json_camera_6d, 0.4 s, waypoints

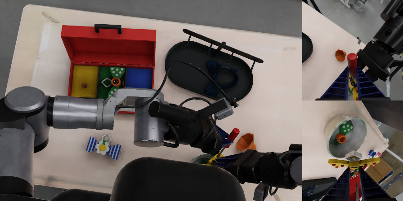R 188 180 1087, -66 8 74, -66 41 -63, 22. L 208 103 1006, 79 21 58, 24 75 -61, 18. Camera 1222, 0 -18 -98
{"right": {"position": [0.188, 0.180, 1.087], "rotation": [0.354, 0.910, 0.215, -0.660, 0.406, -0.632], "gripper": 0.022}, "left": {"position": [0.208, 0.103, 1.006], "rotation": [0.563, -0.622, -0.544, 0.245, 0.754, -0.609], "gripper": 0.018}}

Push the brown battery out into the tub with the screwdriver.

{"right": {"position": [0.189, 0.183, 1.090], "rotation": [0.364, 0.906, 0.215, -0.661, 0.414, -0.626], "gripper": 0.000}, "left": {"position": [0.208, 0.111, 1.015], "rotation": [0.566, -0.622, -0.541, 0.245, 0.754, -0.610], "gripper": 0.000}}
